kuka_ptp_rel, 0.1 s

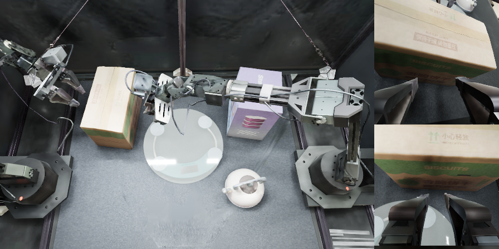R joints -22 29 -11 17 31 -29, 209 119 138, 11 67 -73, 99 -9 6, 21. L joints 91 -2 34 -40 81 98, 249 332 155, -29 -67 -69, -94 7 34, 53. Camera -171 8 851, 41 -2 -91, -3 -100 1

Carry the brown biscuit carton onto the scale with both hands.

R: PTP_REL {A1 -0.06, A2 0.36, A3 -0.34, A4 0.28, A5 -0.42, A6 -0.16}
R: GRIP(22.4)
L: PTP_REL {A1 -0.03, A2 0.50, A3 -0.06, A4 -0.11, A5 -0.09, A6 0.27}
